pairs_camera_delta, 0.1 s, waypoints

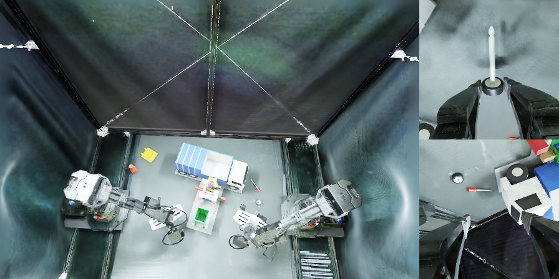R 174 305 1080, 4 -19 98, -85 -52 -7, 63. L -201 357 1180, -10 31 94, -87 43 -24, 28. Camera 1257, 3 -44 -90

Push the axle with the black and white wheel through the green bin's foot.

R: position x=+0 y=+0 z=+0 rotation rx=+0.1 ry=-0.2 rz=+0.1 grip=+1 | L: position x=+0 y=+6 z=+10 rotation rx=+0.1 ry=-0.5 rz=-0.6 grip=-28
